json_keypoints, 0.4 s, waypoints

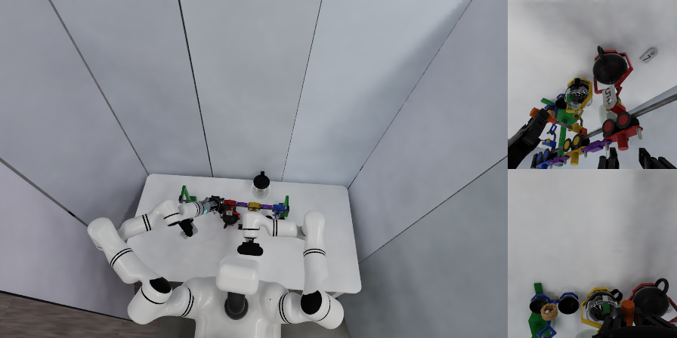R 354 -15 197, 35 4 -94, 1 100 5, 15. L 432 99 278, 51 -47 -72, 72 70 6, 27. Camera -103 -35 1409, 54 1 -84, 6 -100 3
{"right": {"points": [311.9, -20.1, 309.5, 353.4, -32.1, 196.2, 353.8, 2.4, 197.9]}, "left": {"points": [371.0, 154.9, 364.4, 449.2, 115.3, 279.2, 415.7, 82.8, 276.4]}}

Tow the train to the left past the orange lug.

{"right": {"points": [311.9, -20.0, 309.4, 353.5, -24.9, 196.5, 353.7, -5.0, 197.5]}, "left": {"points": [394.8, 136.2, 337.2, 471.4, 96.2, 250.6, 436.8, 62.9, 248.7]}}
